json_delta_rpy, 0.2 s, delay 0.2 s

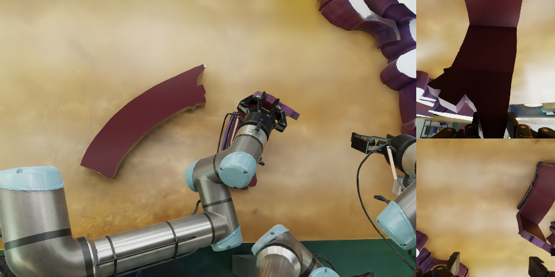R 375 -524 418, 48 1 -88, 0 100 2, 87. L 509 -318 285, 75 -43 -49, 47 88 -6, 38. Camera 147 -1 1236, 25 -15 -96, 0 -99 15

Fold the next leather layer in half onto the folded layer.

{"right": {"grip": 1.00}, "left": {"position": {"x": -32.5, "y": 17.2, "z": -20.0}, "rotation": {"roll": 0.3, "pitch": -0.1, "yaw": -0.7}, "grip": 0.02}}
